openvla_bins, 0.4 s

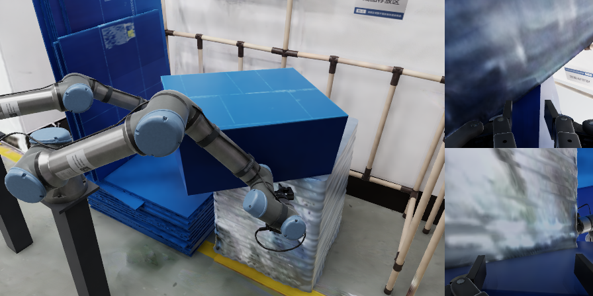R 167 147 1377, -15 -30 94, -99 10 -12, 87. L -9 -99 1752, 97 -18 -17, -4 -80 60, 35. Camera 1463, 1 -84 -54

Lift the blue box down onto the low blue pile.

130 126 130 130 127 128 254 130 127 127 126 131 128 104
